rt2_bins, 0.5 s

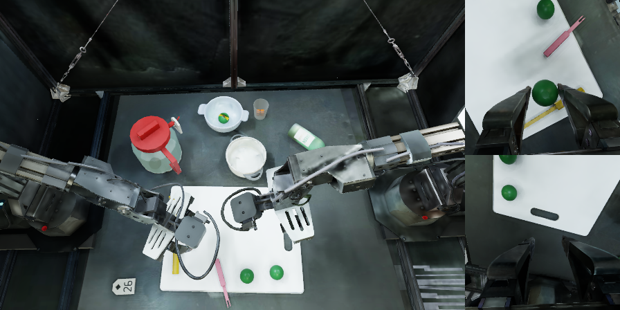R -66 -104 169, -10 -2 -99, 97 23 -10, 35. L -93 112 96, -21 -44 -87, -90 45 -1, 35. Camera -223 11 811, 44 0 -90, -3 -100 -1

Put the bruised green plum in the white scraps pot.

0 120 139 123 129 150 170 117 182 109 138 130 128 137 132
